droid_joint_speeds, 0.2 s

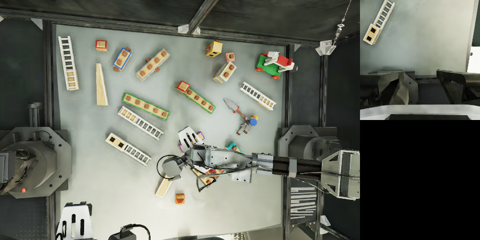R joints -4 32 -3 -2 61 -34, 34 -5 13, 1 1 -100, -85 -52 -1, 31. L joints -33 -30 35 0 85 -29, -107 304 198, -5 -1 -100, -100 1 5, 54. Camera 144 198 711, -3 -24 -97, 1 -97 24

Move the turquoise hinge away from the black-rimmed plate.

[0.01, -0.12, 0.02, 0.00, 0.12, 0.10, 1.00, 0.00, 0.00, 0.00, 0.00, 0.00, 0.00, 0.00]
